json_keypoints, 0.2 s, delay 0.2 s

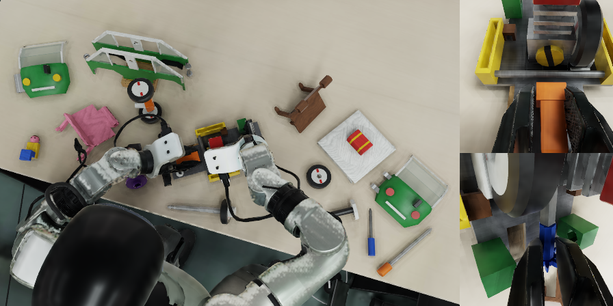R 353 -50 38, 45 25 -86, 67 54 51, 12. L 285 40 28, 53 -68 -50, -79 -61 0, 22. Camera 55 -128 928, 28 11 -95, 36 -93 0
{"right": {"points": [299.1, -80.1, 140.4, 342.6, -58.1, 29.7, 363.7, -40.9, 45.9]}, "left": {"points": [220.9, 122.3, 87.3, 268.3, 27.4, 27.5, 301.5, 53.2, 27.7]}}

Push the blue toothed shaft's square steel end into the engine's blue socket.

{"right": {"points": [299.9, -81.9, 140.6, 348.2, -57.6, 33.0, 361.5, -46.8, 43.3]}, "left": {"points": [221.6, 123.2, 87.4, 278.6, 35.7, 27.5, 294.3, 48.1, 27.7]}}
